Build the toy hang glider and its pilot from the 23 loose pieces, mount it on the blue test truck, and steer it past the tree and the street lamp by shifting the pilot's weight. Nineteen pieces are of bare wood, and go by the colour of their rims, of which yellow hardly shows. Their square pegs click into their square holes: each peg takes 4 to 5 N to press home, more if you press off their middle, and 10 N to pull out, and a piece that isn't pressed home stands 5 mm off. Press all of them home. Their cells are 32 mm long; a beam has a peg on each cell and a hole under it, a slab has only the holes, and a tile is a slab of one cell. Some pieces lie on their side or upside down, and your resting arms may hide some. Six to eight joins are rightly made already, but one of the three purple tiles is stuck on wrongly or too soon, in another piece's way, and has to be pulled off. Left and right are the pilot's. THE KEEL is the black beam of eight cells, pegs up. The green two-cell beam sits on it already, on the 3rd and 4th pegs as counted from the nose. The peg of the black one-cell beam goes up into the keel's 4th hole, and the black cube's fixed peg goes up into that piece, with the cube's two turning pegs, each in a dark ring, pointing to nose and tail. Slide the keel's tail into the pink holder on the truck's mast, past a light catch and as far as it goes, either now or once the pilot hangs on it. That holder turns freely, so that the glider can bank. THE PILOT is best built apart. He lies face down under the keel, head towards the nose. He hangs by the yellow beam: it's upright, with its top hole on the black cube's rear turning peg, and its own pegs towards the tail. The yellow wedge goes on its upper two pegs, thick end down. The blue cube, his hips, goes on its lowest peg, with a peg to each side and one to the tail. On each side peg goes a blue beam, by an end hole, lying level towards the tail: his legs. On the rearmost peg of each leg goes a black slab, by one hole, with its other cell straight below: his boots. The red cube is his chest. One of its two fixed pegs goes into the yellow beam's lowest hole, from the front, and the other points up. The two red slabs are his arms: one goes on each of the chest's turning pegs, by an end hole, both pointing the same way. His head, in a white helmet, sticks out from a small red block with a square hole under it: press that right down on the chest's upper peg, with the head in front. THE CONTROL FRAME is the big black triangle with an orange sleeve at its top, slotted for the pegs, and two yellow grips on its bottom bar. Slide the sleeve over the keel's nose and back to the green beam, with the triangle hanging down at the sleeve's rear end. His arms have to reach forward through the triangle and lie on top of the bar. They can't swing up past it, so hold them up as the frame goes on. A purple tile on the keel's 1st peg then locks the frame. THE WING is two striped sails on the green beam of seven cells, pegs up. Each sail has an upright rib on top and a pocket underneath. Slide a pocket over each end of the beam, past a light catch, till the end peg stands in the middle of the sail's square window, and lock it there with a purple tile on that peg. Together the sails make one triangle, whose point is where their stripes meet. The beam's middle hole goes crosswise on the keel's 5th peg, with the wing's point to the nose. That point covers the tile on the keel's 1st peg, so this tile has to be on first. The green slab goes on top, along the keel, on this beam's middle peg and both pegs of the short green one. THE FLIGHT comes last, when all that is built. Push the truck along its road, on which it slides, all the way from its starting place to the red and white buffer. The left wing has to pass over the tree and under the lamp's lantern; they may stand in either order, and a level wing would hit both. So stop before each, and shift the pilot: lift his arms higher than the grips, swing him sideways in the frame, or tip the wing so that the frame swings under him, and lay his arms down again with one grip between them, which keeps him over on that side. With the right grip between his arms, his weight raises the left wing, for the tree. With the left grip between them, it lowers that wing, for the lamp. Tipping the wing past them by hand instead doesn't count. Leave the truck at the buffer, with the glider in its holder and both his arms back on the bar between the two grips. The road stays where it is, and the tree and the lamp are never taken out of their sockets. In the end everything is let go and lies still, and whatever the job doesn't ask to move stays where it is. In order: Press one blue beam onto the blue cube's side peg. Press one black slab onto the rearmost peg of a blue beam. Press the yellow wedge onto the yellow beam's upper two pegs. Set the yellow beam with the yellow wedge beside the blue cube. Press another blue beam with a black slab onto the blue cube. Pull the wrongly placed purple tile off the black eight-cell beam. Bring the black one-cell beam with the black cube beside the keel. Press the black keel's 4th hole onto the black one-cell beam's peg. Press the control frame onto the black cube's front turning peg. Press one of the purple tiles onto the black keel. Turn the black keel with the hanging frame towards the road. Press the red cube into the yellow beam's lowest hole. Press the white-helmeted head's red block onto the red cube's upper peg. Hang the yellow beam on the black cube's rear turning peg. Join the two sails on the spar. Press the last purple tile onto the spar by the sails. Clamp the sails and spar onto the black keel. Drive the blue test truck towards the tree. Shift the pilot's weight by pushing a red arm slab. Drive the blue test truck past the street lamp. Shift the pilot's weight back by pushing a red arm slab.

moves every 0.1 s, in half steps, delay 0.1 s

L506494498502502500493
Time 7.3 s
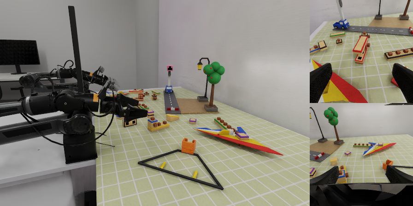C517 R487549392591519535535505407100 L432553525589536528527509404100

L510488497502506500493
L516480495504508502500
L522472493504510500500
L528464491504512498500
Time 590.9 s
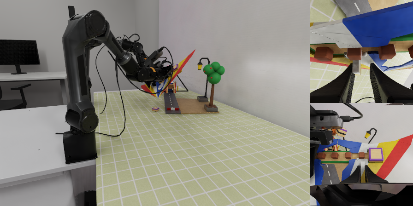C517 R516529469562510578569446452008 L495549481536587465567450445024

R496512502 L514480499496496492500
R498512500 L516480499496496492500
R496512500 L516480499496496492500
R496514500 L516480499496496492500
R498512502 L516478499496496492500
R498512500 L516478499496496492500
R498512500 L516480499496496492500
R496512500 L516480499496496492500
R498512500 L508486500496498492533
R498512500 L500492502498498494533
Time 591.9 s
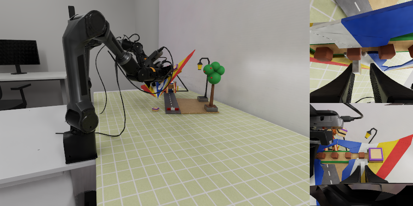C517 R516530469562510578569446452008 L494548481536586464566450444031

R500508498 L496498508498498496519
R506502494 L489506511
R508498492 L481488521
R510496493504504502494 L474468529
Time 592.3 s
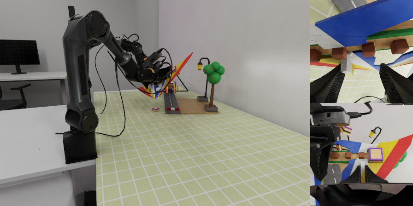C517 R514532470560513579571446455008 L494548480537585463564448444057

R512494491504506502494 L468450534
R512492493504506500494 L464442536
R499506486498508504494 L462438536
R491508480498512508494 L456446536502500508500
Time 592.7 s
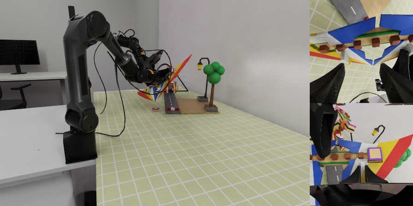C517 R512536471558518579572444459008 L491538484541583463563444445057

R492506466499520516494 L461478526501500512500
R496500454501526520494 L469502518501498514500
R497502446503532526494 L477516513501498514500
R495508442502534530494 L481520511501498512500
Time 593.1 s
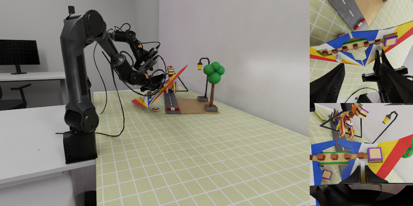C517 R506545467559532574576446464008 L488531486542583463562444445057

R493514442502534532494 L483518511501498512500
R493518442502532536494 L483518511501498512500
R491520443504532538494 L484518509501498512500
R489522443504532540494 L483520511501498512500
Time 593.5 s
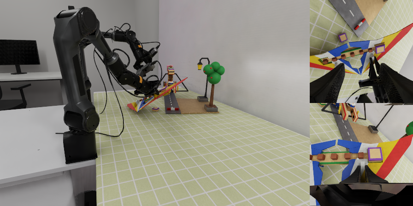C517 R500553459559549564581457459008 L488531487542583463562444445057

R489522445506532542494 L484518509501498512500
R489524445508532544494 L484520509501498512500
R487526447510532545494 L484520509501498512500
R485530447512534547494 L484520509501498512500
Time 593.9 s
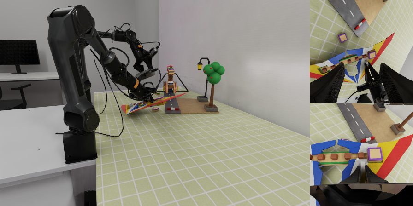C517 R493561451551565556585474453008 L488531487542583463562444445057

R490526453512534541494 L484520509501498512500
R496522462514532537494 L484518509501498512500
R507506474513526523494 L486518509501498510500
R515494487513522513494 L490514505500498508500
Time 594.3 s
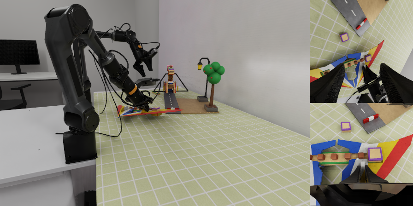C517 R488569444542575551583491445008 L488531487541584463563445444057

R520488495512518505494 L492512506500498508500
R524488497512518503494 L492512504500498506500
R524492497510516501494 L492512504500498506500
R524494495510516501494 L494512504500498506500
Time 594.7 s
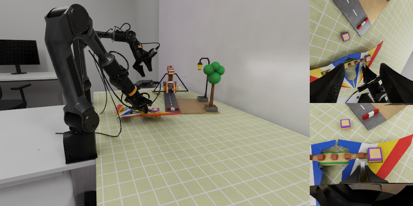C517 R487571444540576551582494443008 L487531487540584464563446444057

R524496495510516501494 L494512504500498506500
R524496495510516501494 L494512504500498506500
R526496497510516501494 L494512504
R528492495508516500494 L494512504
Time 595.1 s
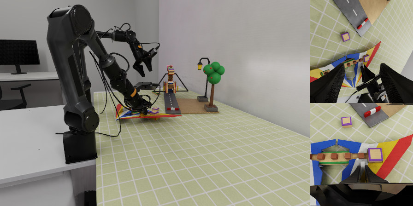C517 R486573444539576552583496444008 L487531487540584464563446445057

R530490496508516498494 L494512504
R530490494508516498494 L494510502
R530492494508516498494 L496508502
R530492494506516496494 L496506500
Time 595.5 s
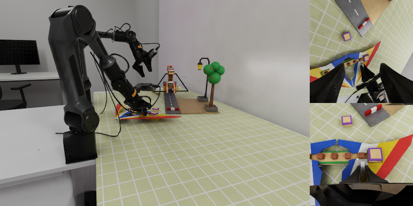C517 R486574444538576552582498443008 L487532488539585464564447445057

R530492494506514496494 L498506500
R530494494506514496494 L498506500
R530498494506514496494 L498506500
R530500492506516496494 L498506500
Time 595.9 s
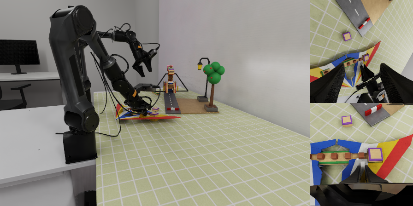C517 R486574444538576553582498443008 L487532488539585464565447445057

R530502492504516496494 L498506500
R529504489504514498494 L498506500
R527508489504514498494 L498506500
R525510487502514500494 L498504500
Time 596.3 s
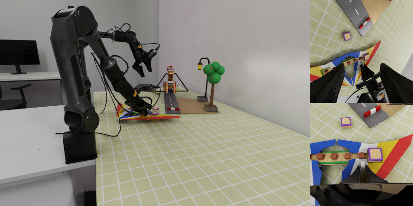C517 R487574445540574554582498442008 L486532488539585464565447445057

R523512487502514500494
R521512485500512500494
R521512485500512500494
R519510483500512502494
